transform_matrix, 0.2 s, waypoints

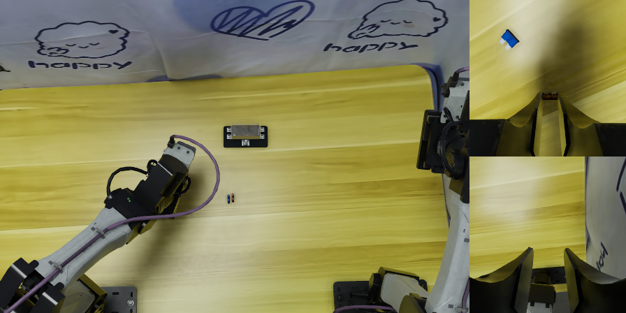R 245 -359 290, 49 -5 -87, -10 -100 0, 35. L 222 140 45, 43 -21 -88, -43 -90 0, 18. Camera -21 2 1338, 25 -1 -97, -2 -100 0
right matrix: 0.864 -0.099 0.493 0.245 -0.088 -0.995 -0.047 -0.359 0.496 -0.003 -0.869 0.290; gripper: 0.035
left matrix: 0.792 -0.431 0.432 0.222 -0.379 -0.902 -0.206 0.140 0.479 -0.001 -0.878 0.045; gripper: 0.018

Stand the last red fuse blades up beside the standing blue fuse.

right matrix: 0.864 -0.099 0.494 0.245 -0.088 -0.995 -0.047 -0.359 0.496 -0.003 -0.868 0.290; gripper: 0.036
left matrix: 0.596 -0.603 0.531 0.234 -0.451 -0.798 -0.400 0.114 0.665 -0.001 -0.747 0.069; gripper: 0.000
